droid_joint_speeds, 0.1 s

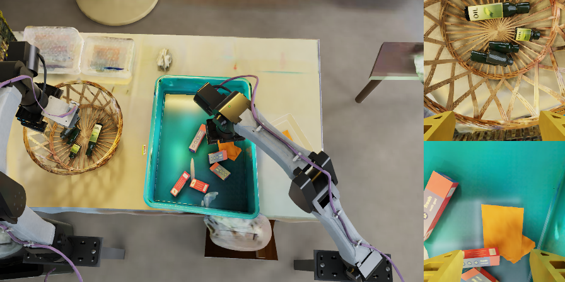R joints 48 145 136 -77 1 36, 341 -30 67, 7 4 -100, 20 -98 -3, 50. L joints 4 103 96 -80 -2 111, 340 433 182, 5 4 -100, -96 28 -4, 63. Camera -7 -13 1116, 30 2 -95, 6 -100 0

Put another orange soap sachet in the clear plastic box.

[-0.01, 0.23, 0.23, -0.16, 0.01, -0.01, 0.45, 0.00, 0.00, 0.00, 0.00, 0.00, 0.00, 0.32]
